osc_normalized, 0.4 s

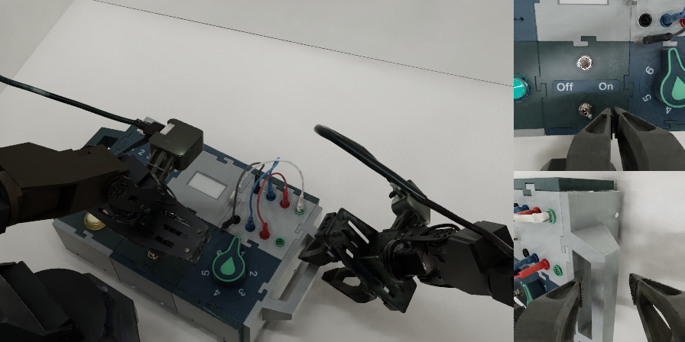R 252 83 76, -1 64 -77, 2 -77 -64, 41. L 157 256 134, 22 -5 -97, -1 -100 5, 0. Camera -84 -16 795, 49 28 -83, 50 -86 0

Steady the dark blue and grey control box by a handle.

[0.000, 0.013, -0.026, -0.008, 0.009, -0.003, 1.00, 0.000, 0.000, 0.000, 0.000, 0.000, 0.000, 1.00]
